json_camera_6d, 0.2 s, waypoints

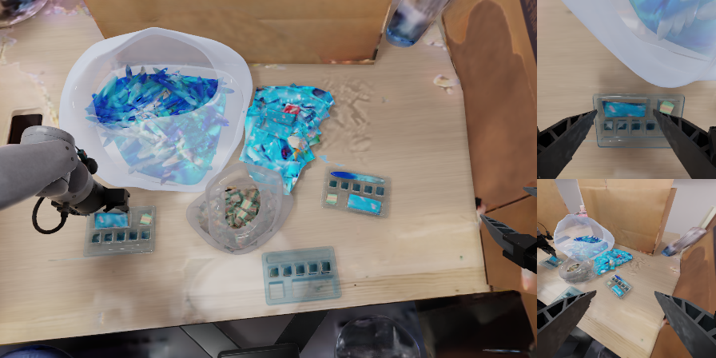R 345 37 552, -39 -40 83, 87 -46 18, 82. L -355 78 844, -1 41 91, 100 -7 3, 82. Camera 848, 0 -41 -91
{"right": {"position": [0.345, 0.037, 0.552], "rotation": [-0.305, -0.793, -0.527, 0.871, -0.457, 0.183], "gripper": 0.082}, "left": {"position": [-0.355, 0.078, 0.844], "rotation": [-0.074, -0.911, 0.406, 0.997, -0.065, 0.035], "gripper": 0.082}}

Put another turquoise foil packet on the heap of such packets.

{"right": {"position": [0.345, 0.037, 0.552], "rotation": [-0.305, -0.793, -0.527, 0.871, -0.457, 0.183], "gripper": 0.082}, "left": {"position": [-0.356, 0.083, 0.847], "rotation": [-0.077, -0.909, 0.410, 0.997, -0.067, 0.039], "gripper": 0.083}}
